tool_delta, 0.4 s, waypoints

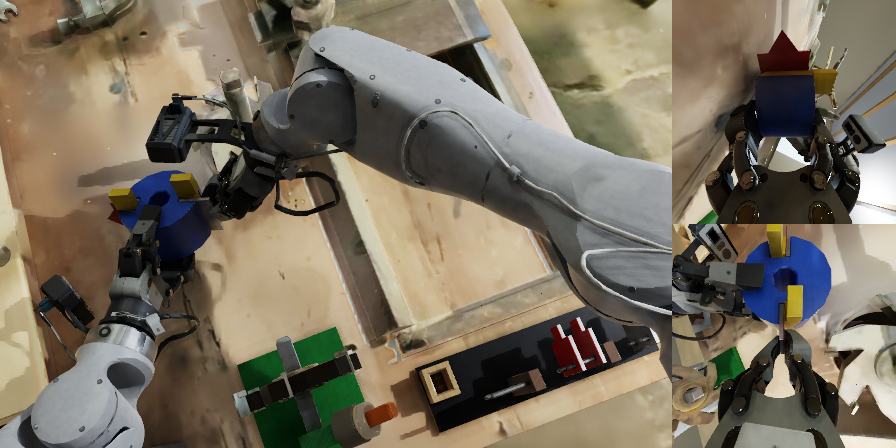R -145 731 261, -58 77 -27, 9 39 91, 5. L -213 739 237, 11 36 93, -17 -91 38, 67. Camera 798, 0 95 32, 100 0 0

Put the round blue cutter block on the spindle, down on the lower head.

R501499500500500500522 L500500500500500500459
